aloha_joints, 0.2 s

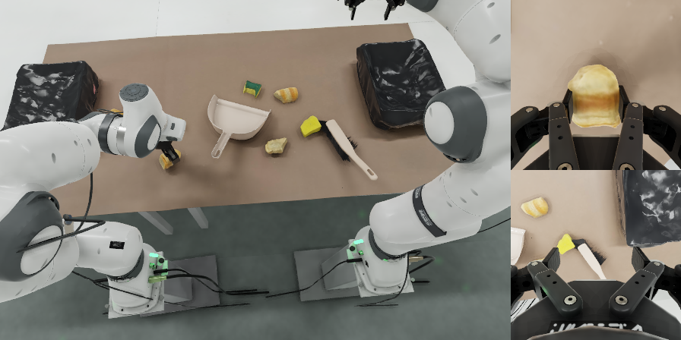R joints -1 1 7 -87 -2 85 17, 544 -350 372, -5 -5 -100, -16 -99 6, 88. L joints -13 -21 -15 -163 -9 143 41, 327 275 37, -1 -1 -100, -83 -55 1, 48. Camera -167 13 974, 41 -2 -91, -7 -100 0
[-0.222, -0.372, -0.262, -2.842, -0.165, 2.488, 0.713, 0.55, -0.024, 0.025, 0.127, -1.516, -0.037, 1.484, 0.293, 1.00]

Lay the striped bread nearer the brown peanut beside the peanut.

[-0.220, -0.436, -0.254, -2.856, -0.171, 2.443, 0.706, 0.09, -0.024, 0.025, 0.127, -1.516, -0.037, 1.484, 0.293, 1.00]
